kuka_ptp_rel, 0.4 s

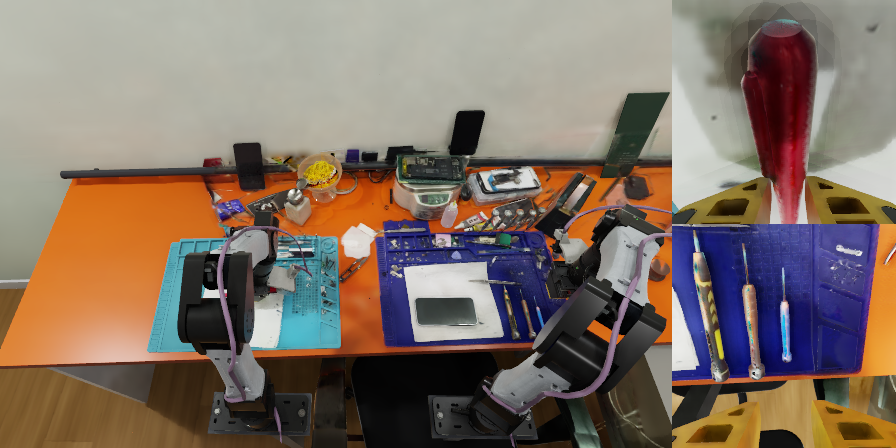R joints -38 95 75 -71 0 -38, 227 -409 125, -1 1 -100, 0 -100 -1, 23. L joints 0 101 54 -46 -19 84, 272 286 20, -5 33 -94, -99 -11 1, 15. Camera -114 48 937, 53 3 -84, 2 -100 -2

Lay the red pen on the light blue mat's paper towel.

R: GRIP(23.5)
L: PTP_REL {A1 -1.07, A2 -1.57, A3 2.43, A4 -4.51, A5 0.06, A6 -1.21}
L: GRIP(31.8)
